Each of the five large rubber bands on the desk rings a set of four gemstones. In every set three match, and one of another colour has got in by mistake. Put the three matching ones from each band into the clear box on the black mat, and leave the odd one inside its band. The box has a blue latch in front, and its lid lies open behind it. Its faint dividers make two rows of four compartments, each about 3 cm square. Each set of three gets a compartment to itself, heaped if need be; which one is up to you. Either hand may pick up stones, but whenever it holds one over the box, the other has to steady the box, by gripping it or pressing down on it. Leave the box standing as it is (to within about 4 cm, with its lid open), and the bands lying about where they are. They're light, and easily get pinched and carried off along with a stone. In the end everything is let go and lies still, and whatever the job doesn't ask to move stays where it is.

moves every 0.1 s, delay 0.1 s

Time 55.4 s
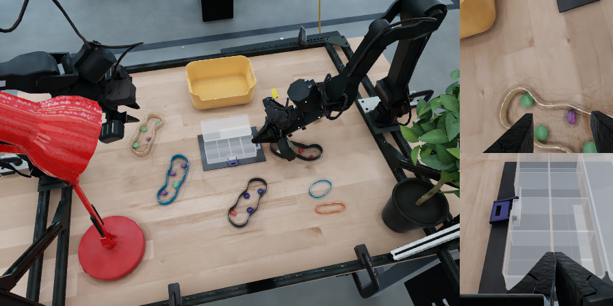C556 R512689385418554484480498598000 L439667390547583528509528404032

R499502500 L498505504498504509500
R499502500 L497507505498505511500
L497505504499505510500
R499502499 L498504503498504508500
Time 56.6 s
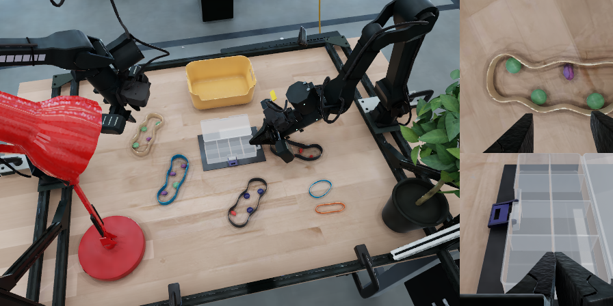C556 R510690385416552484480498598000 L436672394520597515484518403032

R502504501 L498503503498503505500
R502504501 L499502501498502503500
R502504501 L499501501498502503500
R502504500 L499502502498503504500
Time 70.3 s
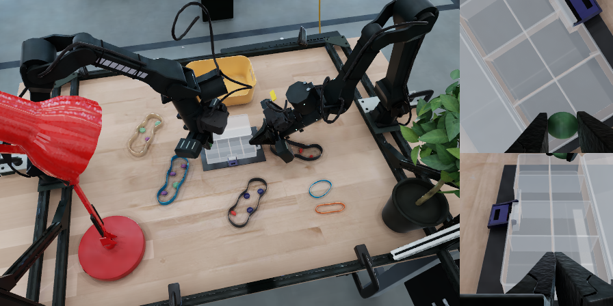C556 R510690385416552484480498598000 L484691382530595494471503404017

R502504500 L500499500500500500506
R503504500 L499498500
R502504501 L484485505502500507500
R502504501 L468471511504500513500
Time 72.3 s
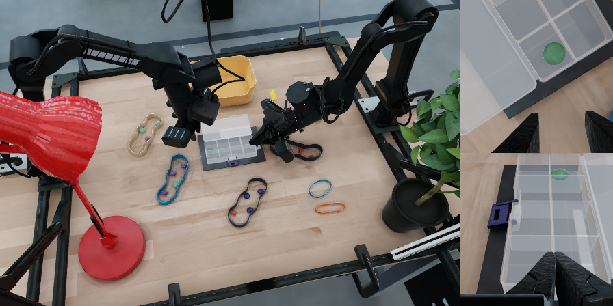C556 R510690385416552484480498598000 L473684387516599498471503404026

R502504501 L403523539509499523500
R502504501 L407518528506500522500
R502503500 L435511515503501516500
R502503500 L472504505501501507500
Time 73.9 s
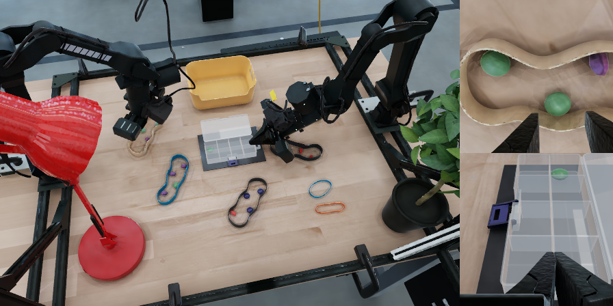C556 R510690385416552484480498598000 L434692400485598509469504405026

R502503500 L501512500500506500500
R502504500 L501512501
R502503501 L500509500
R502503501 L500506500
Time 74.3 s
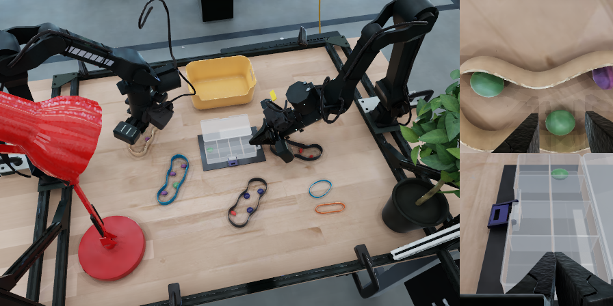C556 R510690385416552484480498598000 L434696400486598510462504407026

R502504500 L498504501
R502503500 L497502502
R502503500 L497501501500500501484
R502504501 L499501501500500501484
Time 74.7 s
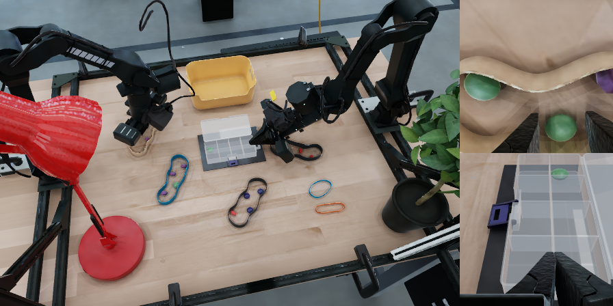C556 R510690385416552484480498598000 L434697400486598510463504407023

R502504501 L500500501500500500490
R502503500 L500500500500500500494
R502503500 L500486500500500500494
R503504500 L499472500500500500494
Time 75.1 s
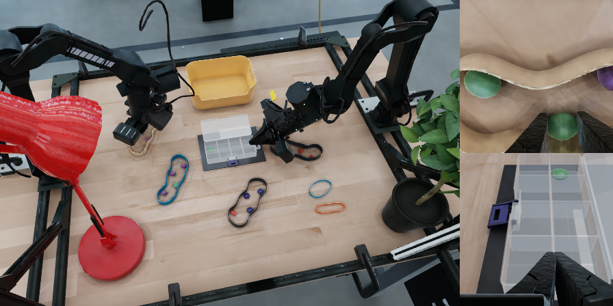C556 R510690385416552484480498598000 L434697401486598510463504407016

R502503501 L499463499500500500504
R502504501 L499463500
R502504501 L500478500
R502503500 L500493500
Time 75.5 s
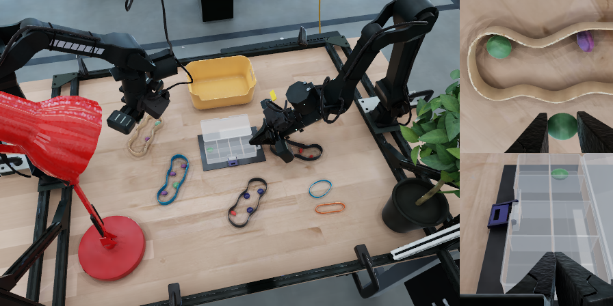C556 R510690385416552484480498598000 L433684400485598510463504407016

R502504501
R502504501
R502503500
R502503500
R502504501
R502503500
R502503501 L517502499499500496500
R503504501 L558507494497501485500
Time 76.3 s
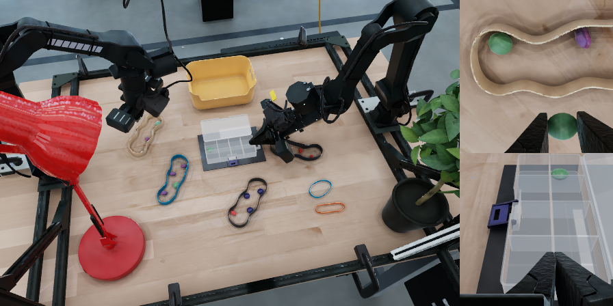C556 R510690385416552484480498598000 L434683401485598510463504407016

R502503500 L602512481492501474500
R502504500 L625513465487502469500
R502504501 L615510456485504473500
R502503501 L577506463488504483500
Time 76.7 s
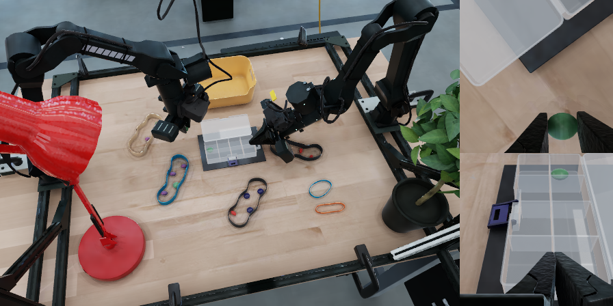C556 R510690385416552484480498598000 L473688391519598498463505407016

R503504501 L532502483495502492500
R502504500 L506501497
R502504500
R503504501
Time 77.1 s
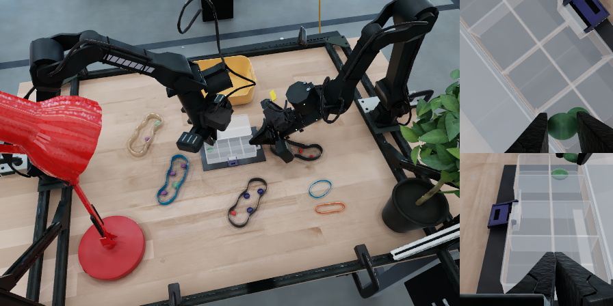C556 R510690385416552484480498598000 L486690384529595491461503408016

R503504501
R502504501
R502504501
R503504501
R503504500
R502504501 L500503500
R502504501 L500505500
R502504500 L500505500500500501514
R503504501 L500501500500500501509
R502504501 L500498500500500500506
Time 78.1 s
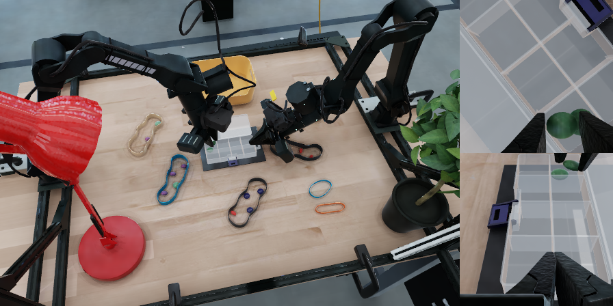C556 R510690385416552484480498598000 L487691385529595491461503408022

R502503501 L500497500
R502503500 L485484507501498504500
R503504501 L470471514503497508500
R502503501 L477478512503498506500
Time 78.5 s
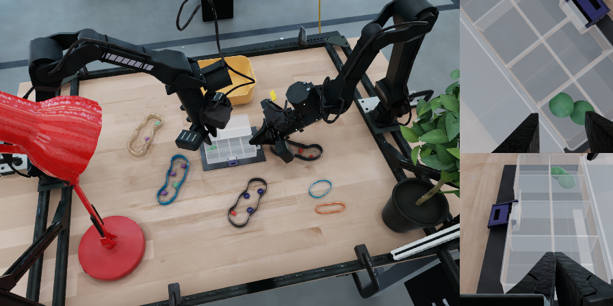C556 R510690385416552484480498598000 L483686386526596491462502407026

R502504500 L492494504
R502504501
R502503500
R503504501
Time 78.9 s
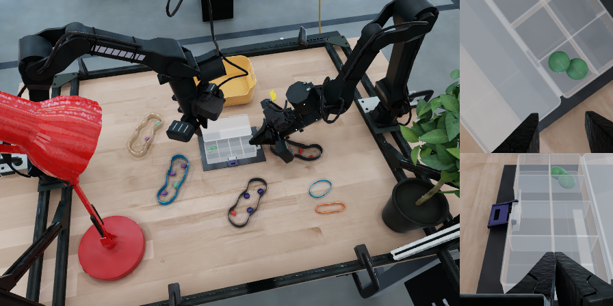C556 R510690385416552484480498598000 L479683388522597494463503407026

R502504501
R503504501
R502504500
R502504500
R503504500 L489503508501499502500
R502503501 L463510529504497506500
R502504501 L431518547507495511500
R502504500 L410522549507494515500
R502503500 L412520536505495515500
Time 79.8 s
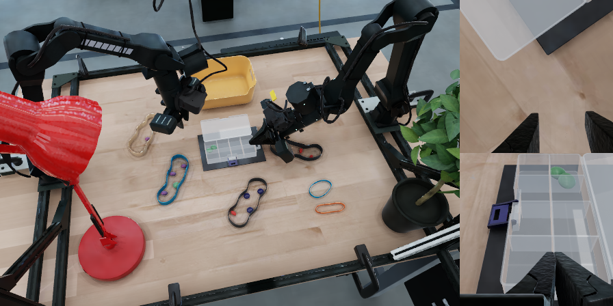C556 R510690385416552484480498598000 L461688401512599500467504406026

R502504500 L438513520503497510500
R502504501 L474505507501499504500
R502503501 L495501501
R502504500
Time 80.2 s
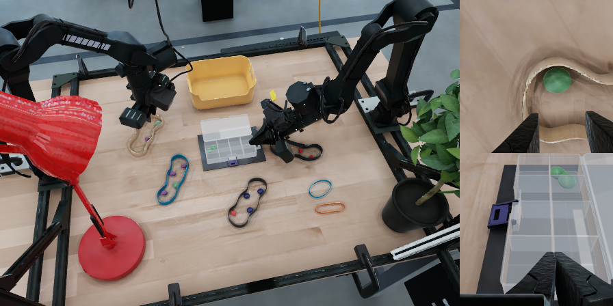C556 R510690385416552484480498598000 L440692408501600504470504405026

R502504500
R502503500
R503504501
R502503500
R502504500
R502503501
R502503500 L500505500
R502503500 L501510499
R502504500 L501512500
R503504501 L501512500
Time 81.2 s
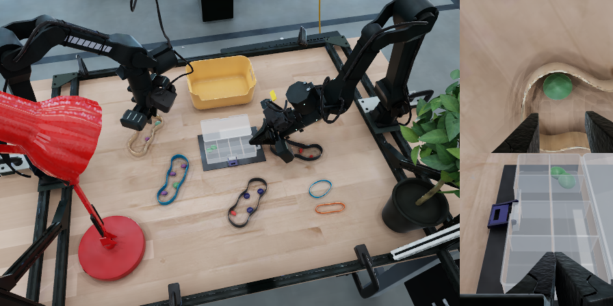C556 R510690385416552484480498598000 L440694408501600504470504405026

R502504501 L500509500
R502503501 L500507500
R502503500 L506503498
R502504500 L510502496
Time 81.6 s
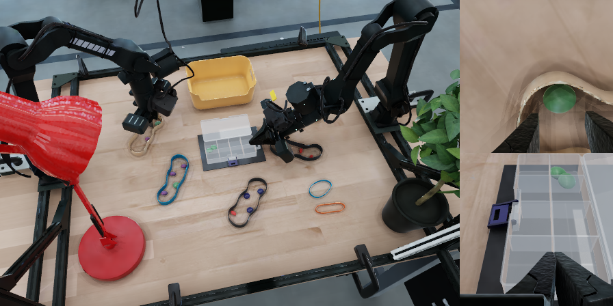C556 R510690385416552484480498598000 L441697408501600504470504405026

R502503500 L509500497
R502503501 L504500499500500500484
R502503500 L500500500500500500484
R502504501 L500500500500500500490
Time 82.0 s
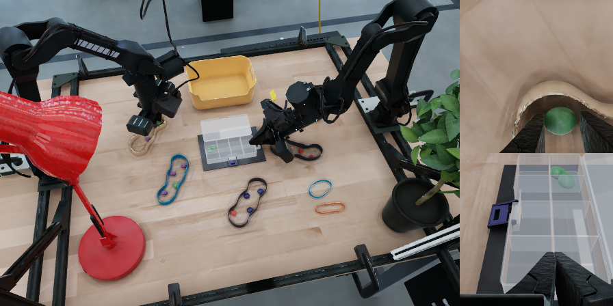C556 R510690385416552484480498598000 L443697407501600504470504405018

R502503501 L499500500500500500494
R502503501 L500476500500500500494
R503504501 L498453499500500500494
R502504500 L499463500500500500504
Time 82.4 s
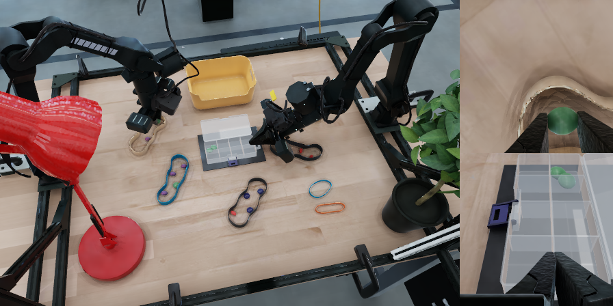C556 R510690385416552484480498598000 L443692407501600504470504405016

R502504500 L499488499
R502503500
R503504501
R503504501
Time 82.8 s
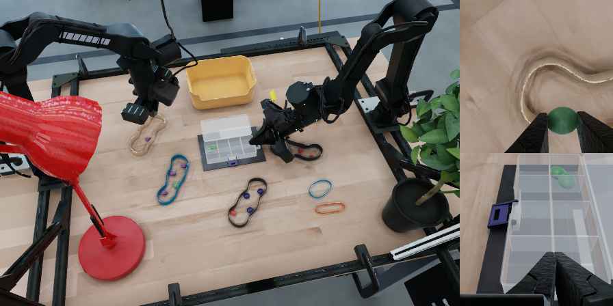C556 R510690385416552484480498598000 L443685407501600504470504405016

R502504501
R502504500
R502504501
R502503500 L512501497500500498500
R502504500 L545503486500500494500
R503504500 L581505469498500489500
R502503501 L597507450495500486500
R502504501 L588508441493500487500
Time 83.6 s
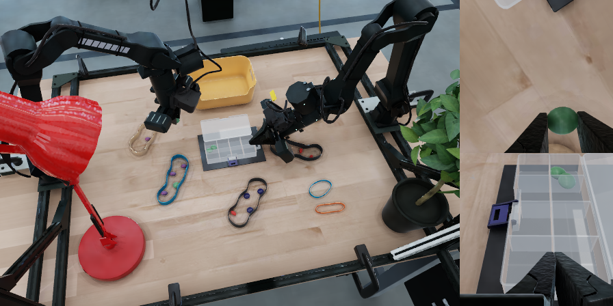C556 R510690385416552484480498598000 L465687398511599502470505405016

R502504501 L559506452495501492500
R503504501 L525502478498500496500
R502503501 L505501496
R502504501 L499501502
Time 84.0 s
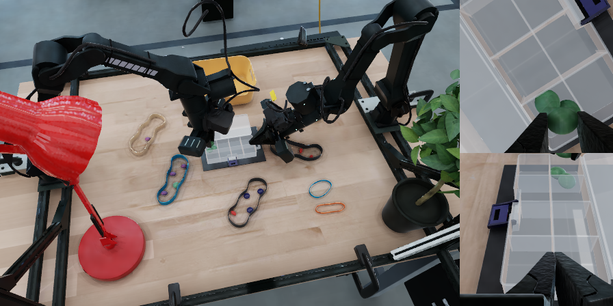C556 R510690385416552484480498598000 L484690383520598496470503405016

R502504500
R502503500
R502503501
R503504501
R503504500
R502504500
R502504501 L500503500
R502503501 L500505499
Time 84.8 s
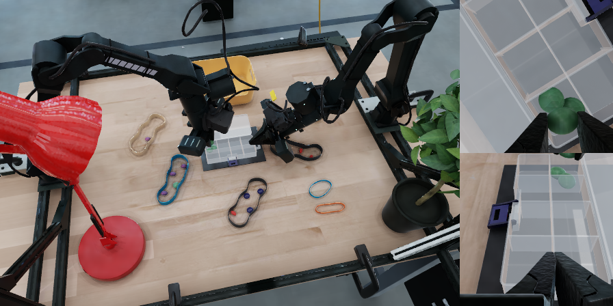C556 R510690385416552484480498598000 L484690384521598497471503404016

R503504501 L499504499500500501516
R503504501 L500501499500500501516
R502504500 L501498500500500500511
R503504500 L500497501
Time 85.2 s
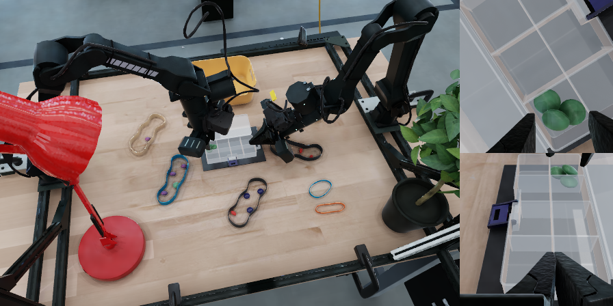C556 R510690385416552484480498598000 L484691383520598497470503405030

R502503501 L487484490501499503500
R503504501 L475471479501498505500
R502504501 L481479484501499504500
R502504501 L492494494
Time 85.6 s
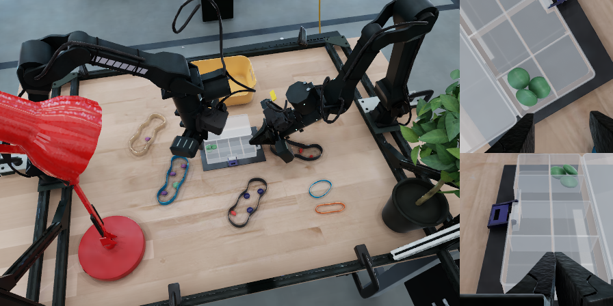C556 R510690385416552484480498598000 L479684379516599498472503404031

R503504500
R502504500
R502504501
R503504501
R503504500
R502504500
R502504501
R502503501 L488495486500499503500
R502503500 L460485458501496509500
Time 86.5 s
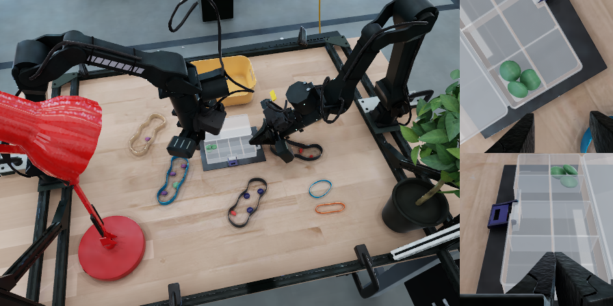C556 R510690385416552484480498598000 L478683377515599499472503404031

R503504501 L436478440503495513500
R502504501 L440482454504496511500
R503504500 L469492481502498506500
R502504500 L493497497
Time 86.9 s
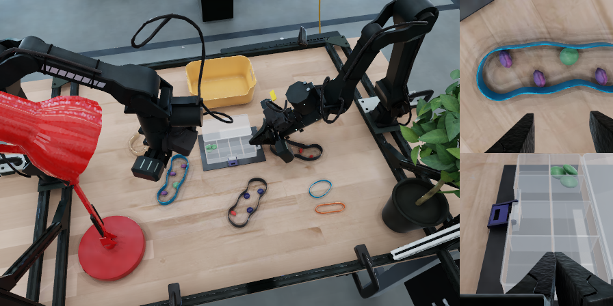C556 R510690385416552484480498598000 L458676360501600503476503403031

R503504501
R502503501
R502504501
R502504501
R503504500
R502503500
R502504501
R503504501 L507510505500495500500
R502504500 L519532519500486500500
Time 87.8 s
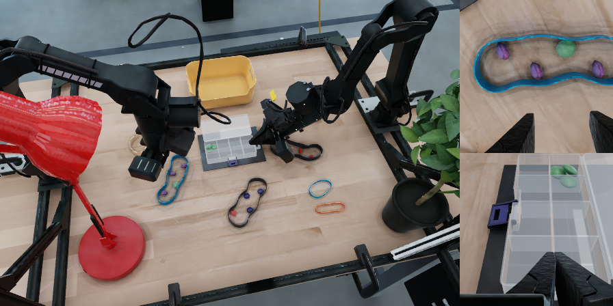C556 R510690385416552484480498598000 L457676360501600503477503403031

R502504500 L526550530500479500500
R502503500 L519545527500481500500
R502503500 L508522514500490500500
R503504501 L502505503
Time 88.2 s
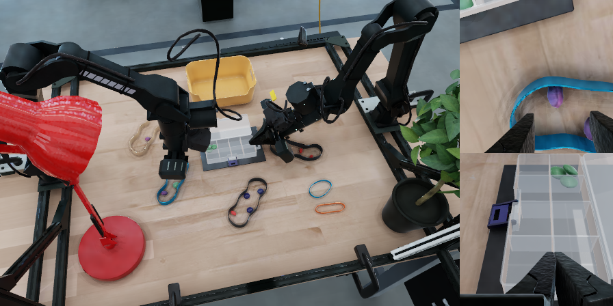C556 R510690385416552484480498598000 L465691369500600503500503400031

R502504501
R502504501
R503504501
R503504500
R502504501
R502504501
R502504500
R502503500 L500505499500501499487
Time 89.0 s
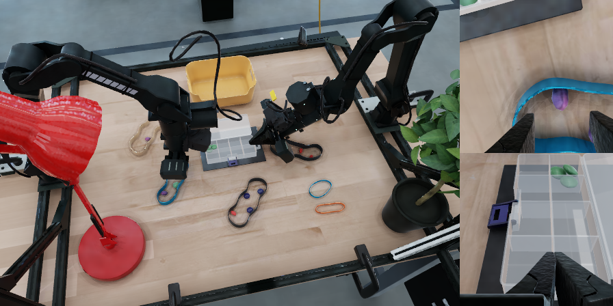C556 R510690385416552484480498598000 L465692370500600503501503400031

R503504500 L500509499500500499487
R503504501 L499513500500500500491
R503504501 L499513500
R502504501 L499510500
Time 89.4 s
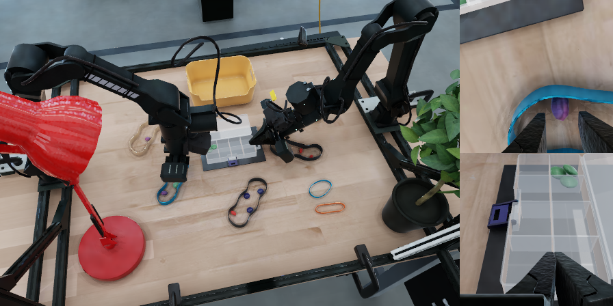C556 R510690385416552484480498598000 L465695369501600503501503400018

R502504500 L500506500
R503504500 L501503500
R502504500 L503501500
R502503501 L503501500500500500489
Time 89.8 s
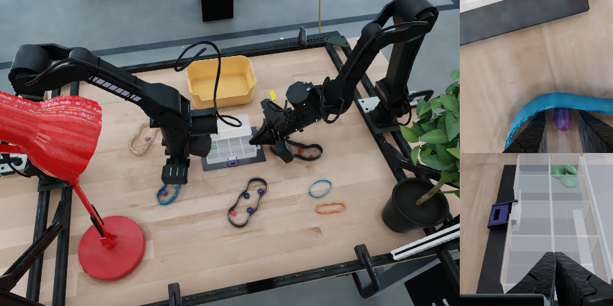C556 R510690385416552484480498598000 L466697369500600503501503400018

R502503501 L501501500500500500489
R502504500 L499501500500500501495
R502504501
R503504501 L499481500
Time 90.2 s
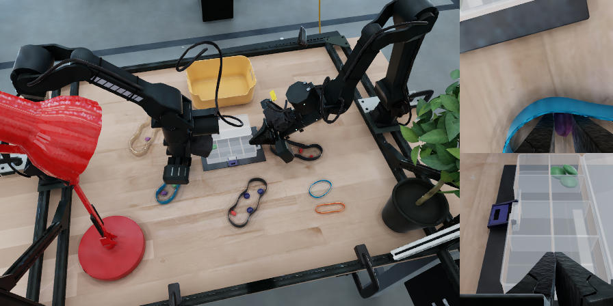C556 R510690385416552484480498598000 L466697369500600503501503400010

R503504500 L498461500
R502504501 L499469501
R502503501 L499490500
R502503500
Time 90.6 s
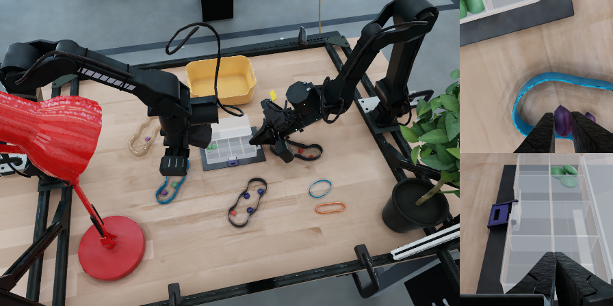C556 R510690385416552484480498598000 L466687369500600503501503400010

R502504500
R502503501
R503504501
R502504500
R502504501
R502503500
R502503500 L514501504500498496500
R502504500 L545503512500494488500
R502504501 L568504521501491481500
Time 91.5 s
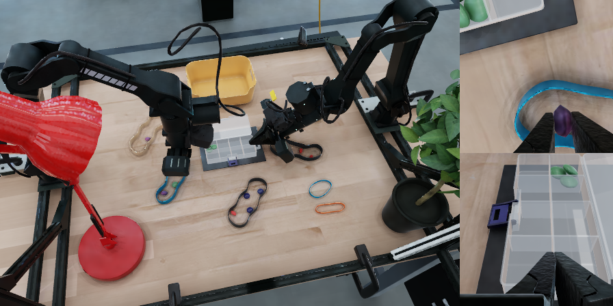C556 R510690385416552484480498598000 L470688371504600504502503400010

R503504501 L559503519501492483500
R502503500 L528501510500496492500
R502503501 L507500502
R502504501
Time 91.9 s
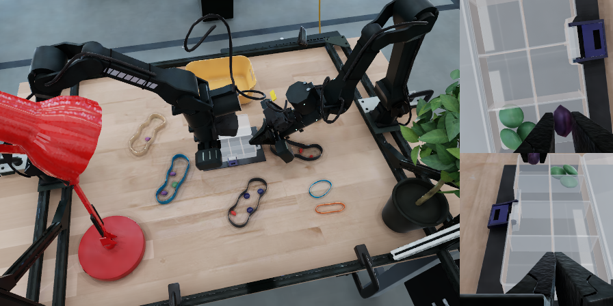C556 R510690385416552484480498598000 L488690376521598505512503401010

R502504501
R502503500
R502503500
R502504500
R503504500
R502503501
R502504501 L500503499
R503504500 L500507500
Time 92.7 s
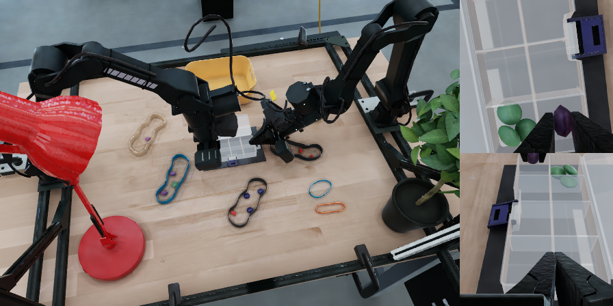C556 R510690385416552484480498598000 L488690376520598505512503401010

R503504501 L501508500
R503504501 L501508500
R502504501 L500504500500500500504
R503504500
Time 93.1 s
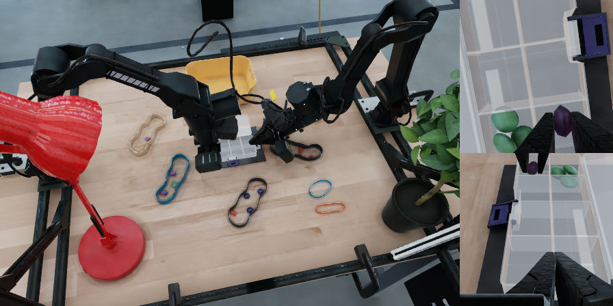C556 R510690385416552484480498598000 L488693376520598505512503401010

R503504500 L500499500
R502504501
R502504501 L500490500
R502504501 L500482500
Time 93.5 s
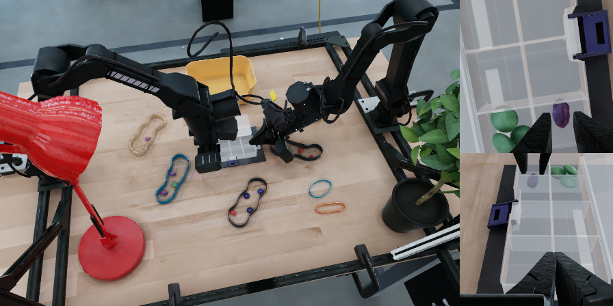C556 R510690385416552484480498598000 L488693376520598505512503401013

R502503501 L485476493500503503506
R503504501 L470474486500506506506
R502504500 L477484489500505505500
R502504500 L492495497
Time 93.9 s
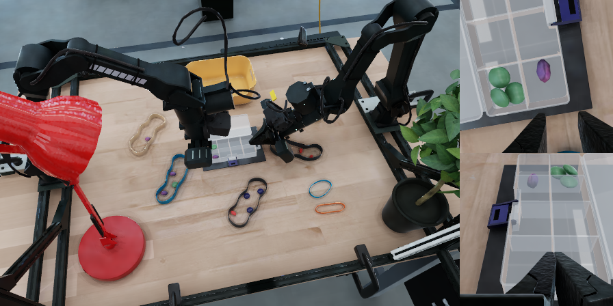C556 R510690385416552484480498598000 L481684373516599504507503400018

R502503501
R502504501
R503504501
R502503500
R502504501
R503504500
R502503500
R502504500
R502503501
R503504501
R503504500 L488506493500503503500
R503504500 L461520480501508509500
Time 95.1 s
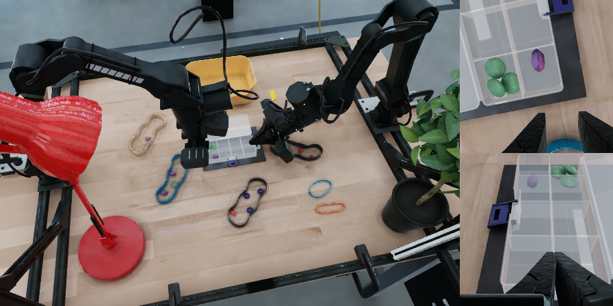C556 R510690385416552484480498598000 L480683372515599504506503400018

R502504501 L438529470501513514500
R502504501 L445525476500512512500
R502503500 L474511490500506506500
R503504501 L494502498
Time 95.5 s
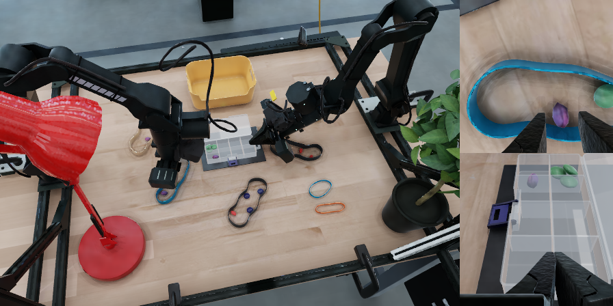C556 R510690385416552484480498598000 L461692363500600503491503400018

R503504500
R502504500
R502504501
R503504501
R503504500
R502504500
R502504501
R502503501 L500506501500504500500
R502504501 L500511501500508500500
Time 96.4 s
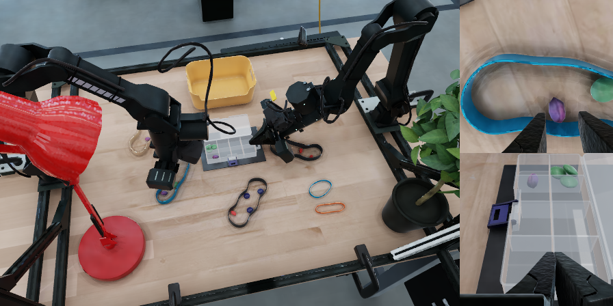C556 R510690385416552484480498598000 L460692363500600503490503401018

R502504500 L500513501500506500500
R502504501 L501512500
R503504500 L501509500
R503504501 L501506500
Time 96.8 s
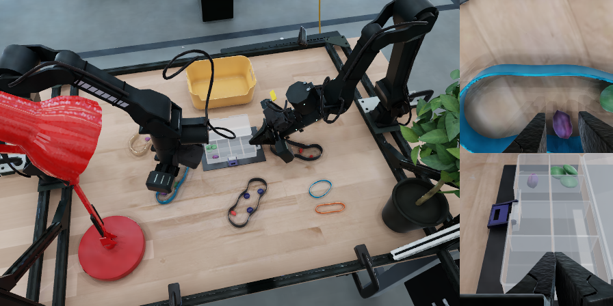C556 R510690385416552484480498598000 L460696363500600503483503401018

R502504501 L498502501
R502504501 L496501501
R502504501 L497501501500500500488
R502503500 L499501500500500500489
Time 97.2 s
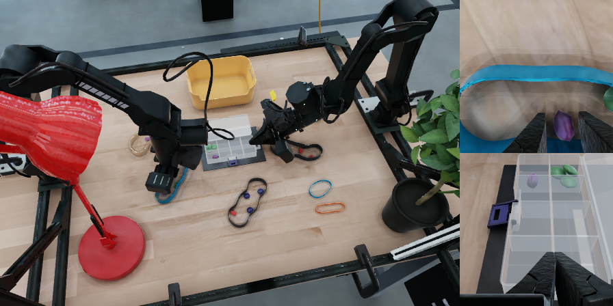C556 R510690385416552484480498598000 L459697363500600503484503401016

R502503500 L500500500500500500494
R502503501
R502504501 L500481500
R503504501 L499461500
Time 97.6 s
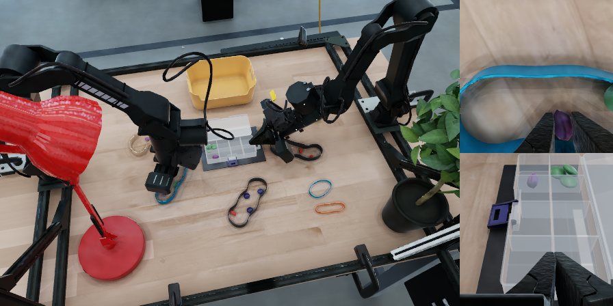C556 R510690385416552484480498598000 L460697363501600503484503401010

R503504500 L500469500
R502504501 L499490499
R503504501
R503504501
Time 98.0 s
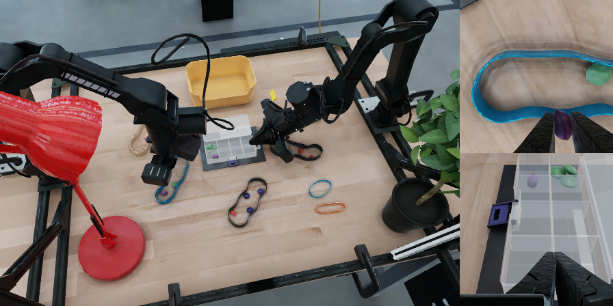C556 R510690385416552484480498598000 L459688363500600503484503401010

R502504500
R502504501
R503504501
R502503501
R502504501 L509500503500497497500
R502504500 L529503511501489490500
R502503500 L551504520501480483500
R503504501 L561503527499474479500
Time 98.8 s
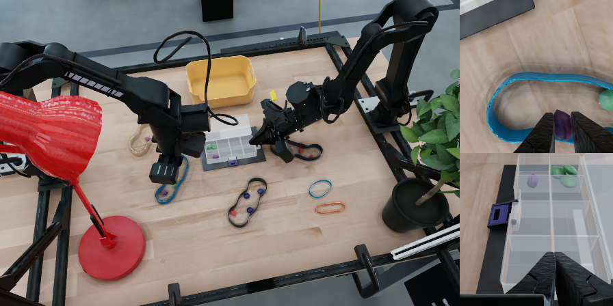C556 R510690385416552484480498598000 L467689366509600504493505400010

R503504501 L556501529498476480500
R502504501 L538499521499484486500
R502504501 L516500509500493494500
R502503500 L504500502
